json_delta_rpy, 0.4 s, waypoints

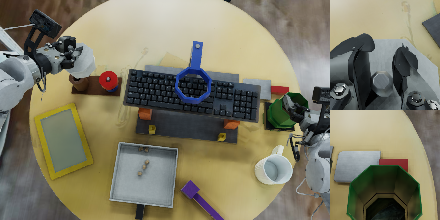R 549 -330 223, 93 7 -37, 8 -100 0, 114. L 582 335 257, 77 -40 -49, -45 -89 1, 14. Camera 221 22 918, 31 5 -95, 16 -99 0

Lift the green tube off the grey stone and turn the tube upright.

{"right": {"position": {"x": 0.0, "y": 0.1, "z": 0.0}, "rotation": {"roll": 0.0, "pitch": 0.0, "yaw": 0.1}}, "left": {"position": {"x": 3.3, "y": 42.9, "z": -22.9}, "rotation": {"roll": 0.8, "pitch": 0.0, "yaw": 2.0}, "grip": 0.00}}
